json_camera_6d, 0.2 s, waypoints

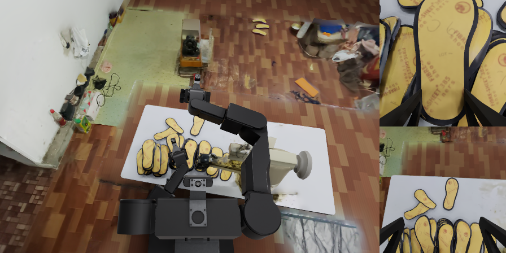R 25 -145 1168, -1 -5 100, 99 11 2, 99. L -73 168 1324, -12 5 99, 95 -29 13, 53. Camera 1312, 2 -50 -86
{"right": {"position": [0.025, -0.145, 1.168], "rotation": [0.115, -0.992, -0.047, 0.993, 0.114, 0.021], "gripper": 0.099}, "left": {"position": [-0.073, 0.168, 1.324], "rotation": [-0.296, -0.955, 0.016, 0.947, -0.291, 0.133], "gripper": 0.053}}

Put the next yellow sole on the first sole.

{"right": {"position": [0.025, -0.145, 1.168], "rotation": [0.115, -0.992, -0.047, 0.993, 0.115, 0.020], "gripper": 0.100}, "left": {"position": [-0.071, 0.157, 1.311], "rotation": [-0.285, -0.957, -0.059, 0.949, -0.290, 0.125], "gripper": 0.043}}
